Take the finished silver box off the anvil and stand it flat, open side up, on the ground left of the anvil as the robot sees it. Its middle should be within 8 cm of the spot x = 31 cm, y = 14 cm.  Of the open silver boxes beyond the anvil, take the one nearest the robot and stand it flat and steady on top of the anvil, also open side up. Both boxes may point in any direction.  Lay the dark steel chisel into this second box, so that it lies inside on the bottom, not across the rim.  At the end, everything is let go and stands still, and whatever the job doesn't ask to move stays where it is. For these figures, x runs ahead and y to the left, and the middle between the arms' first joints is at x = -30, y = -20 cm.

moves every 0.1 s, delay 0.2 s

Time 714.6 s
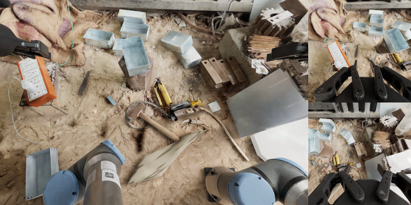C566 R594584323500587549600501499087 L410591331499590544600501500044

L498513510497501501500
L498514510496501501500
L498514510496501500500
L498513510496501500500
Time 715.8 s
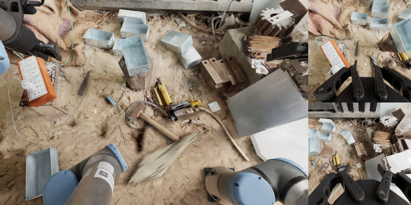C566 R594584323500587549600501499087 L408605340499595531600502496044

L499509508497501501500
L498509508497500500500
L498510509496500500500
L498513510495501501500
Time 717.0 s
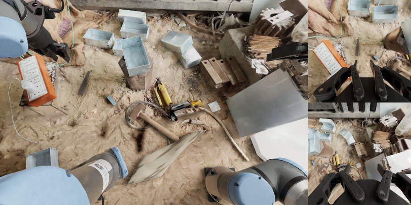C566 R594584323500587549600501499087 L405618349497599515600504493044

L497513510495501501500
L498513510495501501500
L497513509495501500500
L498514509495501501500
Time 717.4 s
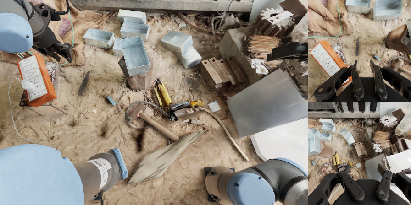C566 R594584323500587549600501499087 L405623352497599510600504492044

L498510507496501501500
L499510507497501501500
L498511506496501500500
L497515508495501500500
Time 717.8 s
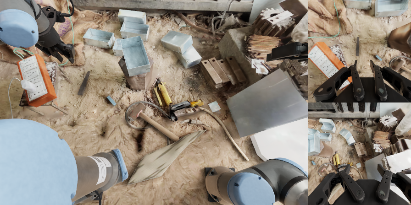C566 R594584323500587549600501499087 L404627355496600504599504490044

L497515508495501501500
L497515508496501501500
L498514507496501501500
L497514508495501501500
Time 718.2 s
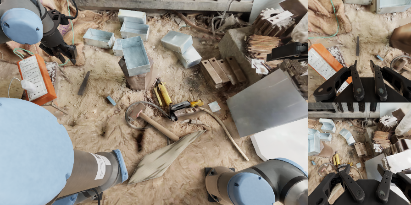C566 R594584323500587549600501499087 L403632357496600498599504489044

L498511506496500501500
L498512505496500501500
L498512504497500500500
L497515506496501500500
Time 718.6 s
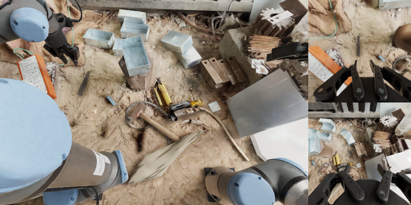C566 R594584323500587549600501499087 L402637360494600493599505488044

L497515506496501500500
L497516506495501501500
L497516505495501501500
L497515506495501501500
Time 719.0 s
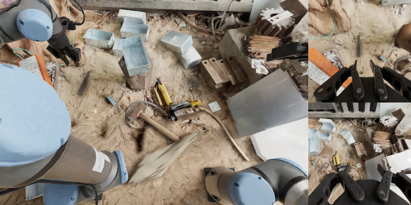C566 R594584323500587549600501499087 L401642361494599488599504487044

L497511504497501500500
L498512504497501500500
L497513503497501501500
L497517503496501501500
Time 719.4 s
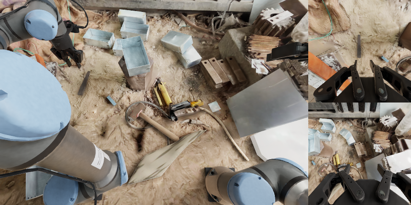C566 R594584323500587549600501499087 L400647363493598483599504486044

L497516503496501501500
L497516504496501500500
L497516504496501500500
L497516504497501501500
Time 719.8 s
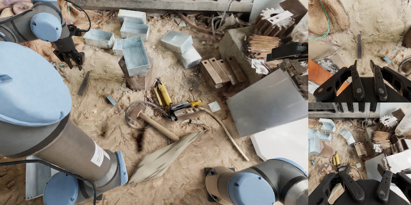C566 R594584323500587549600501499087 L399652364492597479599504484044

L497512503497500501500
L497512503
L497513501497500500500
L497517501
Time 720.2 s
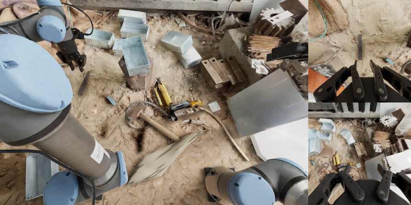C566 R594584323500587549600501499087 L398657365491596475599504484044

L496517500497501500500
L496516502497501501500
L496517500496501501500
L496515501497501501500
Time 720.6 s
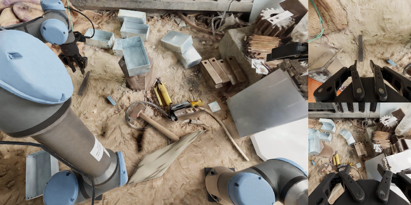C566 R594584323500587549600501499087 L397663365491596472598504483044

L497513501
L498512501
L498511500
L498511499
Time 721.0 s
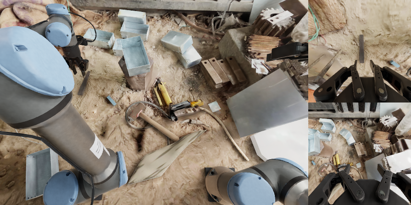C566 R594584323500587549600501499087 L396668365490595469598504482044

L497510499
L498510499
L498509499
L498508500
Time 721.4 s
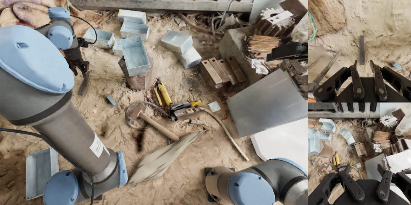C566 R594584323500587549600501499087 L395671365490595469598504482044

L498507500
L498507499
L499506499
L498505499
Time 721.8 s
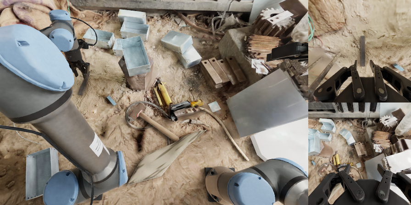C566 R594584323500587549600501499087 L395674365490595469598504482044

L499505500
L499505499
L499505500
L499504499
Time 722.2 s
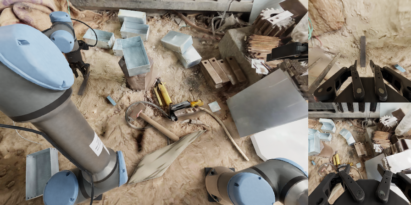C566 R594584323500587549600501499087 L394675365490595469598504482044

L499504500
L499503500
L499503500
L499503500
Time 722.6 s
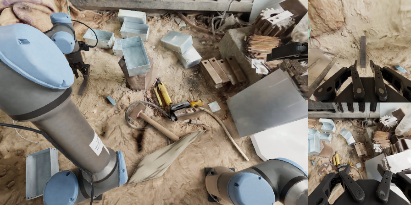C566 R594584323500587549600501499087 L394677365490595469598504482044

L499504499
L499504499
L499504499
L499504500
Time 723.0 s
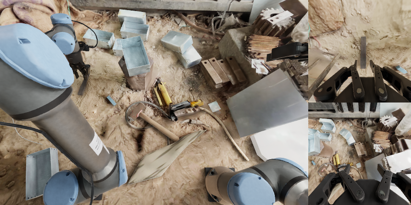C566 R594584323500587549600501499087 L394677365490595469598504482044

L499504500
L499503500
hold
hold
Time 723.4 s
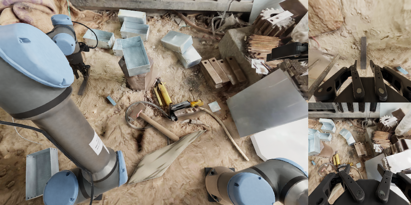C566 R594584323500587549600501499087 L394678365490595469598504482044

hold
L500504499
L500506499
L500508498
L500507499
L500507499
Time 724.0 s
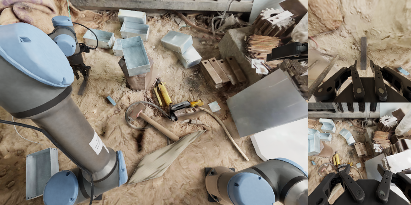C566 R594584323500587549600501499087 L394680364490595469598504482044

L500506499
L500505499
L500505499
L500504499499499500500
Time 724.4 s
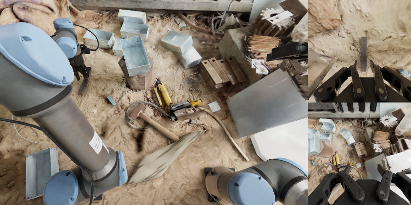C566 R594584323500587549600501499087 L394682364490595469598504482044

L500504499
L499503500
L499503501
L499502501
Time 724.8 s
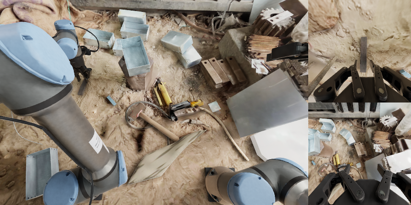C566 R594584323500587549600501499087 L394684363490594468598504482044

L500502500
L500503500
L500503499
L500503500
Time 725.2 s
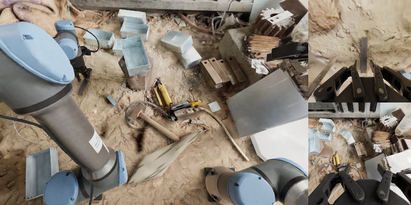C566 R594584323500587549600501499087 L394685364490594468598504482044

L500503499
L500503500
L500503499
L500503500
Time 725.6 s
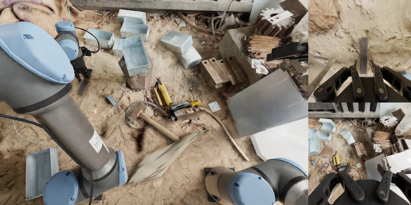C566 R594584323500587549600501499087 L394686363490594468598504482044

hold
hold
hold
hold
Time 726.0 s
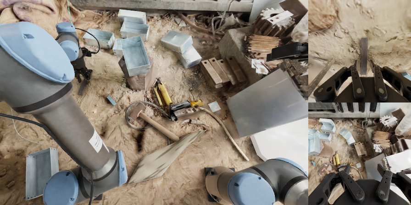C566 R594584323500587549600501499087 L394687363490594468598504482044

hold
L500500500500500500460
L500501500500500500460
L500501500500500500460
L500501500500500500471
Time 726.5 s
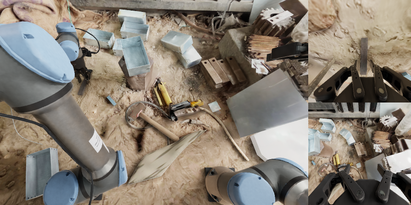C566 R594584323500587549600501499087 L394687363490594468598504482036

L500501500500500500475
L500501500500500500475
L501495502500500499475
L501490503
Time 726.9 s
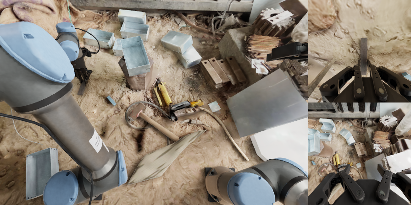C566 R594584323500587549600501499087 L394687363490594468598504482025

L502484505
L501482506
L502481507
L502482507
L502481507
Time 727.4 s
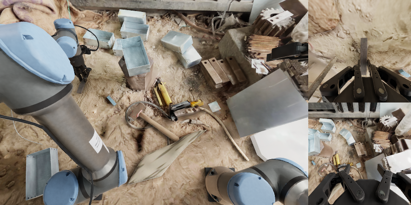C566 R594584323500587549600501499087 L394682365491594467598503482025

L502481507
L502481507
L502481507
L501481507
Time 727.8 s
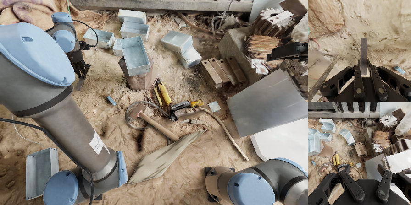C566 R594584323500587549600501499087 L395677367491594467598503482025

L501483506
L501489504
L501494502
L501497501
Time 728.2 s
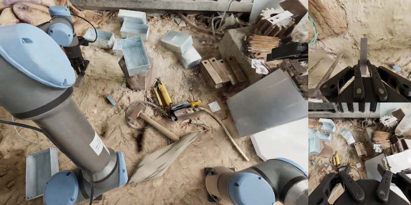C566 R594584323500587549600501499087 L395672368491594468598503482025

L500497501
L500498501
hold
hold
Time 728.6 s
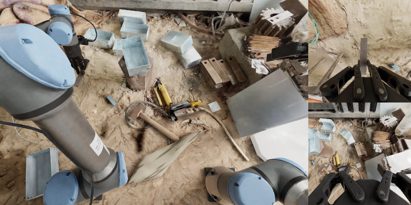C566 R594584323500587549600501499087 L395671369491594468598503482025

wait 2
L501500501
L503500504501497501490
L506500510502494501490
L510501515503490501490
L513501520503488500490
L517501523503485501490
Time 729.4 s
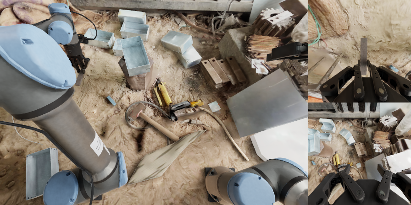C566 R594584323500587549600501499087 L396670371492595469599505487025

L520501528504482501490
L523502531504479501490
L525501533504477500490
L528500535503476499490
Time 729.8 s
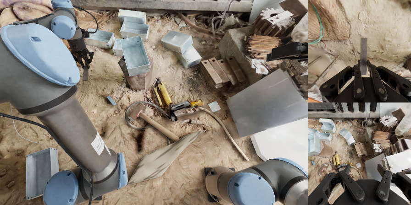C566 R594584323500587549600501499087 L402669380496596473600506507025

L531500536503474499490
L534500538503473499490
L536500538502472499490
L537499538501472498490
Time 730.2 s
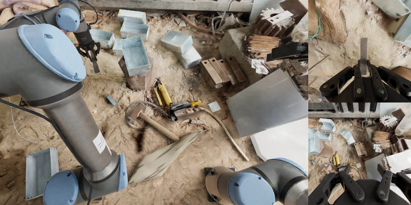C566 R594584323500587549600501499087 L412669393504597478593504537025

L538498536500471497490
L539498535500471497490
L540498534499472497490
L539498532498473496490
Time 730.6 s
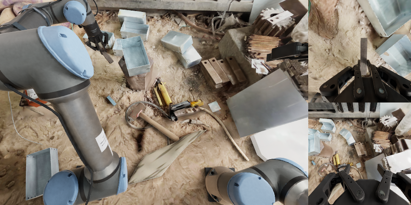C566 R594584323500587549600501499087 L426667407514598483574501567025

L539497530497474496490
L537497527497475496490
L536498525496477496490
L533498522496479496490
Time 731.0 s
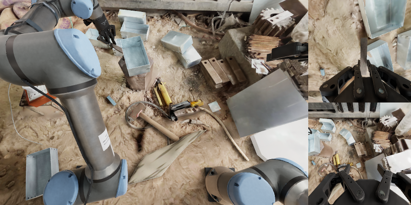C566 R594584323500587549600501499087 L439665418523596487547500588025

L531498519496481496490
L528499516496483497490
L524500513496485497490
L520500511496488497490
